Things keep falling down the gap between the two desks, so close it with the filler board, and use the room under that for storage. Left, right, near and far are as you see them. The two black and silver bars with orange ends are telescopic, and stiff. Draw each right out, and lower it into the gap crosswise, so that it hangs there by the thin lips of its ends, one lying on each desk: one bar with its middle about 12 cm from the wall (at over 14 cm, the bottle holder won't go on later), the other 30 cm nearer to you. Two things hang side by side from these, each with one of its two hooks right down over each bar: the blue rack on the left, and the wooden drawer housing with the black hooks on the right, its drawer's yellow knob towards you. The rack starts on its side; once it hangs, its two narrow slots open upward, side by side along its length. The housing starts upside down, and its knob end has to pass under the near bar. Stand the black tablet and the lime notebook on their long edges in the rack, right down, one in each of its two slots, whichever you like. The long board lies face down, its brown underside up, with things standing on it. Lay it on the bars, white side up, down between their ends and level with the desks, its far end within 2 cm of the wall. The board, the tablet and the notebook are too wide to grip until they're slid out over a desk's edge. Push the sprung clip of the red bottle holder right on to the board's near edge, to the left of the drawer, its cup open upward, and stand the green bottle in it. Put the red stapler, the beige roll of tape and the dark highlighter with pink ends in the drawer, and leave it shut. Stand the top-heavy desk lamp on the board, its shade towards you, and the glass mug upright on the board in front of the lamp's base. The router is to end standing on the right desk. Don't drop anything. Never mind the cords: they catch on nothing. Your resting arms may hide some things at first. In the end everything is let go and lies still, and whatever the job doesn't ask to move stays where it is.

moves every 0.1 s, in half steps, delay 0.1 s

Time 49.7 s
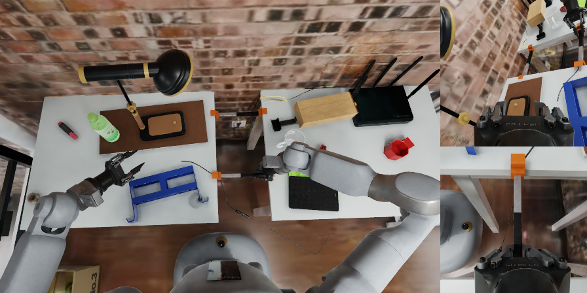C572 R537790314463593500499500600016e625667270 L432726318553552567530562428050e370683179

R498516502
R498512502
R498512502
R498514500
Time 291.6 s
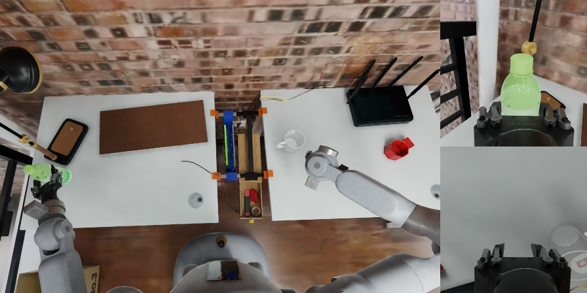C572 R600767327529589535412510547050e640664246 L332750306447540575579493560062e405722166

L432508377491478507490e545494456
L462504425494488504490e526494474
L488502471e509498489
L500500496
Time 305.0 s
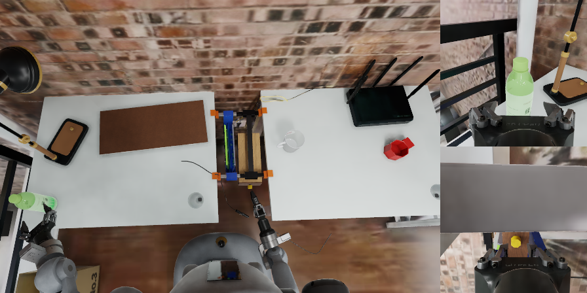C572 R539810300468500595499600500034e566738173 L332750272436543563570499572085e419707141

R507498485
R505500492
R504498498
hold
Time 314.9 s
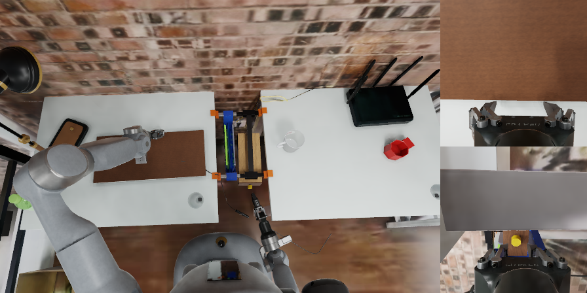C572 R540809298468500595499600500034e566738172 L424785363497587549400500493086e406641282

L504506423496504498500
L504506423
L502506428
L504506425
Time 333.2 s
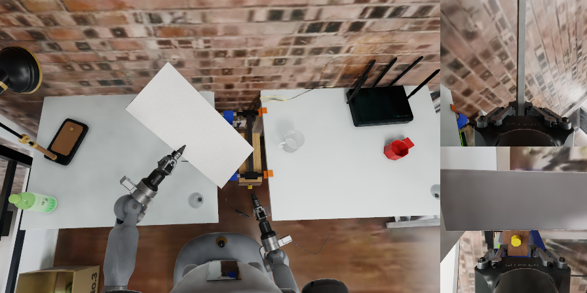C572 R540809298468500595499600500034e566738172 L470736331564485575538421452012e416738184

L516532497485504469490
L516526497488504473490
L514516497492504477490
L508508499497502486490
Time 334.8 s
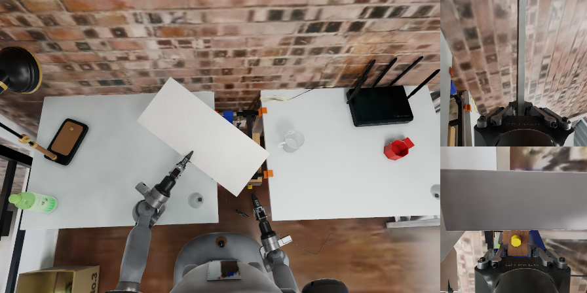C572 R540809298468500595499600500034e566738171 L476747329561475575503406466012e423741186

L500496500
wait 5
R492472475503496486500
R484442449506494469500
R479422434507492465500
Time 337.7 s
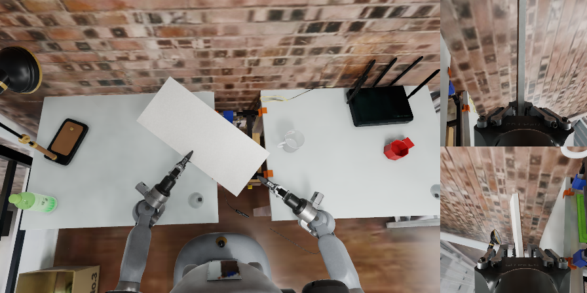C572 R539754308418482554494597524036e609727185 L476746329561474575502406466012e423741186

R499504514511482491500
R497508512511478489500
R501504514511482489500
R503502512505492494500e498508524
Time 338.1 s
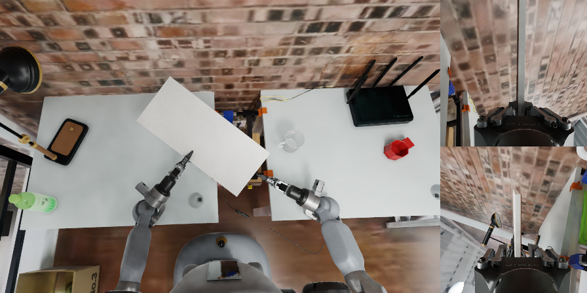C572 R538754311409484539498594533038e613727197 L476746329561474575502406466012e423741186

R500504504e488510503
hold
hold
hold
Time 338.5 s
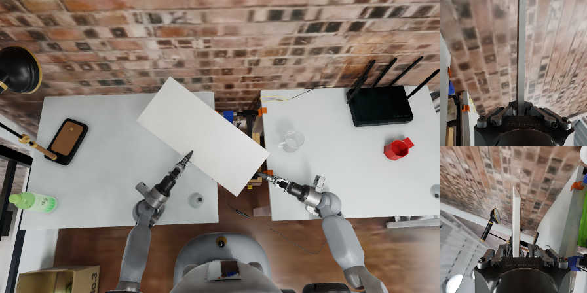C572 R538754311409485538498594533038e613728199 L476746329561474575502406466012e423741186

R502498500
R502494500
R481490510
R465490517
R461488517e470524506
R467492513e472520504
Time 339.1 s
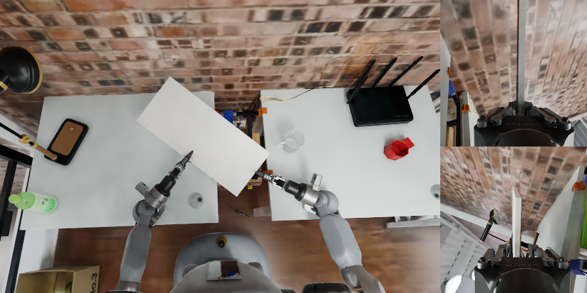C572 R534753313409485538499594533038e611730200 L476746329561474575502406466012e423741186

R475492512
R487494507
R489494507
R485496507
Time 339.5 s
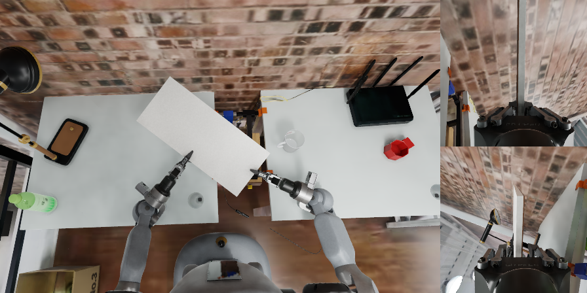C572 R530752315409485538498594533038e608732200 L476746329561474575502406466012e423741186

R483494507
R482496505
R484496505
R486496505
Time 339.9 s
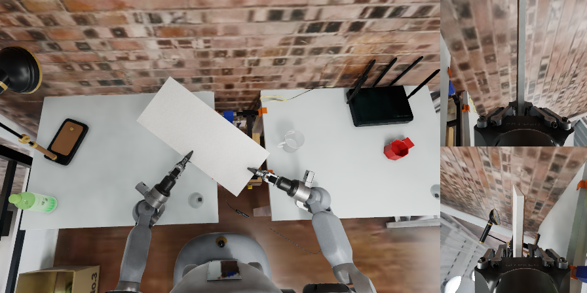C572 R527752316409485538498594533038e606733201 L476746329561474575502406466012e423741186

R490498503500500500462
R494498500500500500462
R496498500500500502474
R498498500500500502489
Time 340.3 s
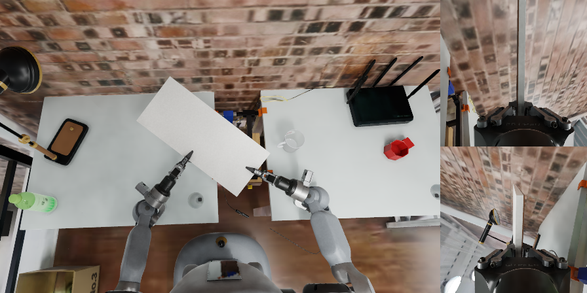C572 R526751316409485538498594533012e606734201 L476746329561474575502406466012e423741186

R498500500500500500489
R498500500500500500489
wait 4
L500500500500500500521
L500500500500500500521
L500500500500500500517
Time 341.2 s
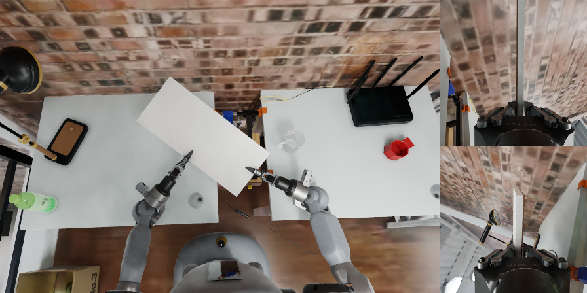C572 R526752316409485538498595533012e605734201 L476746329561474575502406466020e423741186

R502494500 L500500500500500500505
R502494500
R502494500
R502494500
R502496500 L484508479
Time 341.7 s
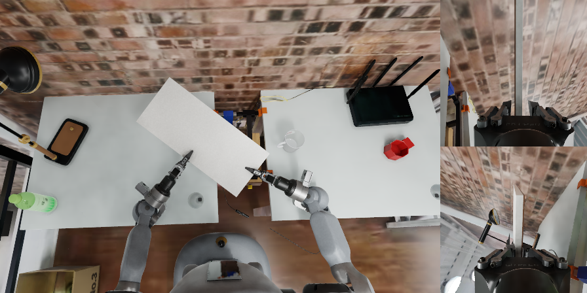C572 R526752316409485538498594533012e605734201 L476746329561474575502406466031e423740185

L471514462
L465522459
L480512478
L483510483
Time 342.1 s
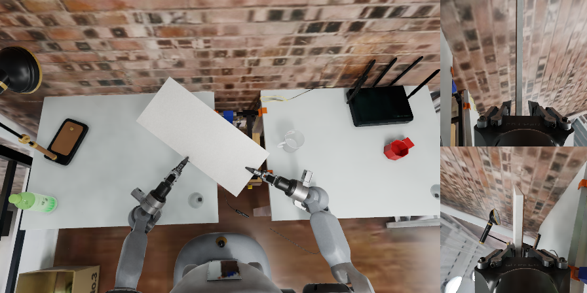C572 R526751316409485538498594533012e605734201 L472748323561474575502406465031e421738181

L482508479
L480512480
L485510483
L485510487
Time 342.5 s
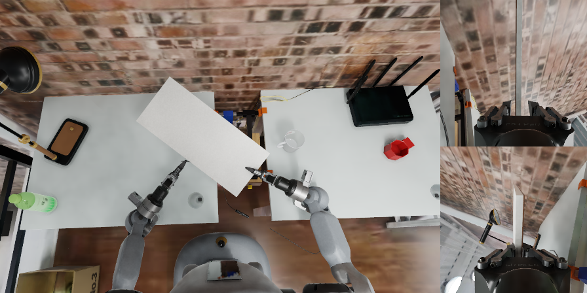C572 R526751316409485538498594533012e605734201 L469749319561473575502406465031e419737179

L487510489
L487510489
L487510487e483490493
L487510489e484490495
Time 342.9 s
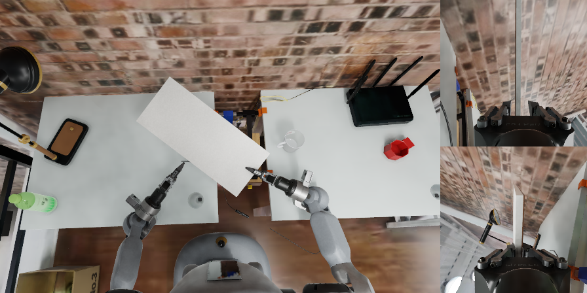C572 R526751316409485538498594533012e605734201 L467749317561473575502406465031e418736177

L495510492
L498506496
L498506498
L498506498
L498504498
L500504498
L500504498
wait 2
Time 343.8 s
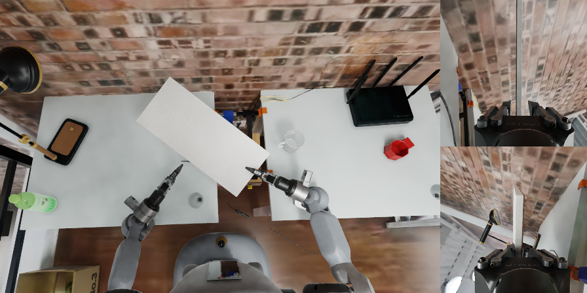C572 R526751316409485538498594533012e606733200 L466750316561474575502406465031e416735177

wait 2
R518496478502502500490
R539494457504506498490
R548494444504508498490
R529496462
R527494464502504498490
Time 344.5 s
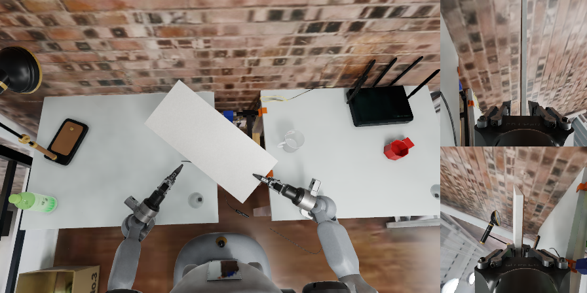C572 R533750309410485542500594535012e609729192 L466750316561474575502406465031e416735177

R538492455504506498490
R544494446504508498490
R529496464e525464468
R524496470502504500490e526466480
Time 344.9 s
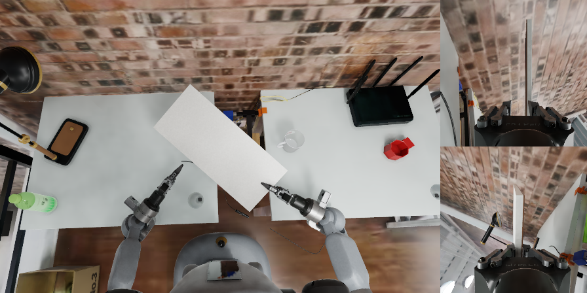C572 R541749300412484545503593537012e613723183 L466750316561474575502406466031e416735177

R522496470
R517500468502502498490
R516498479
R512498481
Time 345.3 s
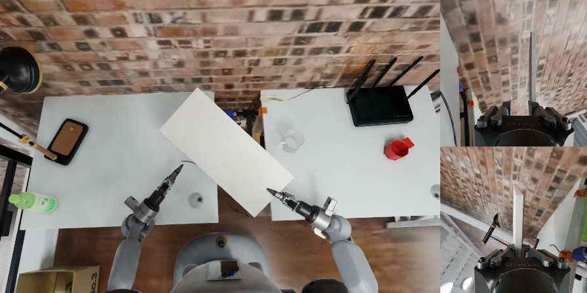C572 R545748295413484547504592539012e616718179 L466750316561474575502406466031e416735177

R511500485500502498490
R509500487
R509500489502502500490
R509498489
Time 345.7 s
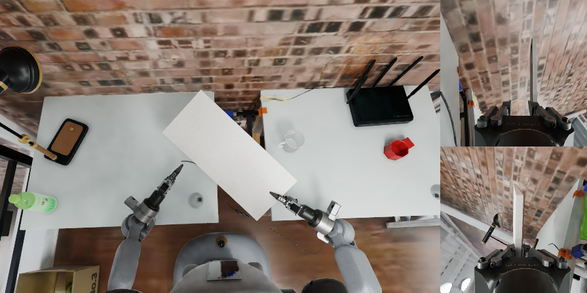C572 R548747292414484548505592539012e617715176 L466750316561474575502406466031e416735177

R509500489e514482495
R505502492e514484499
R500502494
R496502496
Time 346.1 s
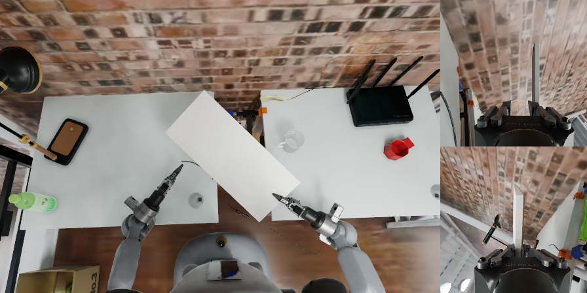C572 R550747290414484548505591540012e619713176 L466750316561474575502406466031e416735177

R496500498
R496500498
hold
hold
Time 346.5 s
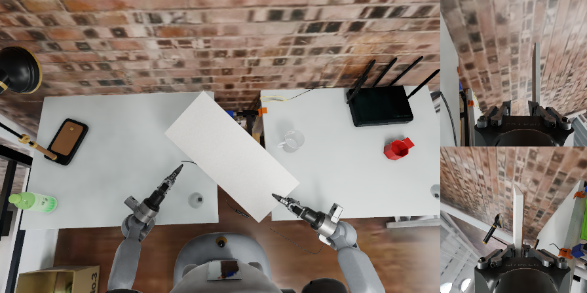C572 R549747290414484548505592540012e618714175 L466750316561474575502406466031e416735177

hold
R494510504500506500490e489506491
R481532518496520502490e462524477
R462558531491536507490e424544460
R447576542485550509490e389558449
R442582551479558514490e363560447
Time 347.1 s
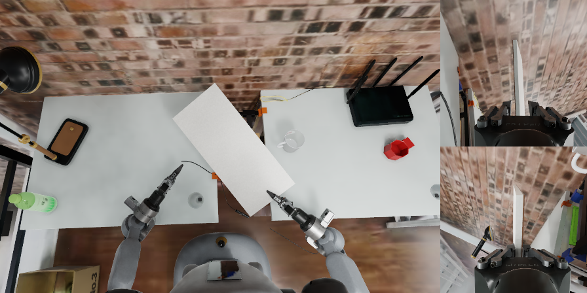C572 R545756296425485565512593535012e608719171 L466750316561474575502406466031e416735177

R440580551475560518490e348554452
R440574547471558518490e346540462
R445566537469550519490e359526471
R454546524473538518490e384514481
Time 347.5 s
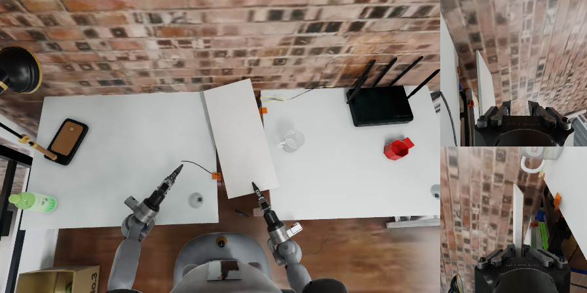C572 R534776306464497593511599507012e578729162 L466750316561474575502406466031e416735177

R471524514485522513490e427506492
R486506505495508506490e472502498
R496502502
hold
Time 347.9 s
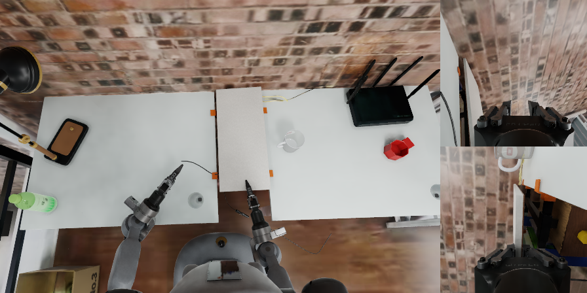C572 R530779308474502597505600499012e566730160 L466750316561474575502406466031e416735177

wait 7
R500496502
R502494502502502500490
R502508504
R500524506
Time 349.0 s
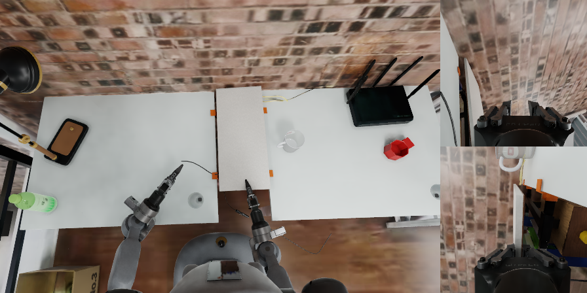C572 R530778308474501597505600500012e566730160 L466750316561474575502406466031e416735177

R500534506
R500530506
R502522504
R498514502
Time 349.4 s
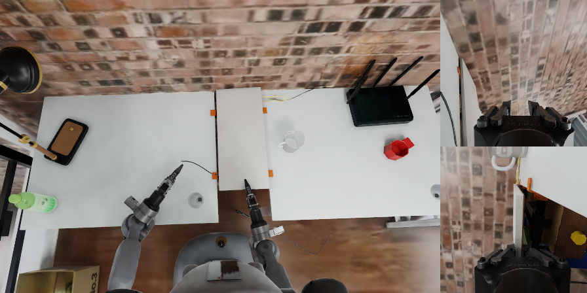C572 R530784309474501597505600500012e565733163 L466750316561474575502406466031e416735177

R494512500500500502490
R494508498
R498510498500500506490
R502512500501500508490
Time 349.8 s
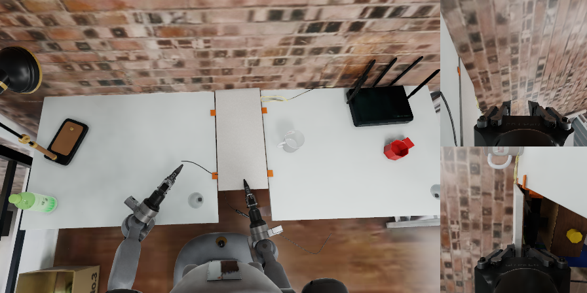C572 R529785310474501597504600500012e565733164 L466750316561474575502406466031e416735177

R504516500499500508490
R504516500499500508490
R504512498
R504506500
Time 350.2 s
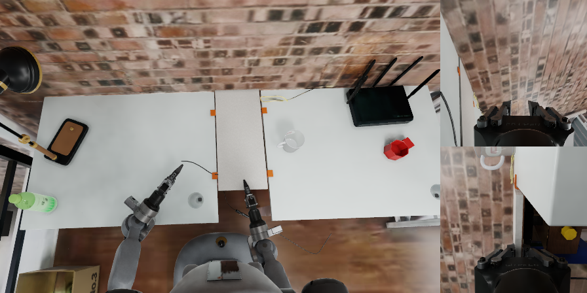C572 R529788310474500597498600500012e564734166 L466750316561474575502406466031e416735177

R504502500
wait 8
R500502498500500498514
R500502498500500498511
R500502498500500500508
